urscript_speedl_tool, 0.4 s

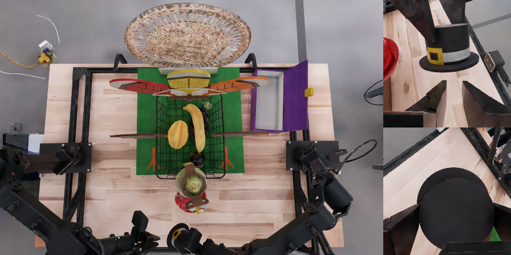R -10 715 -263, -74 68 3, -51 -58 63, 61. L -105 696 -249, 74 66 -10, -28 17 -95, 13. Camera 920, 1 99 13, 100 -1 0

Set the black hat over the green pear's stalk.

speedl(in_tool([0.011, 0.012, 0.025, -0.06, -0.03, -0.06]), a=5) # right
rq_move(190) # right
speedl(in_tool([0.000, 0.000, 0.000, 0.00, 0.00, 0.00]), a=5) # left
rq_move(218) # left
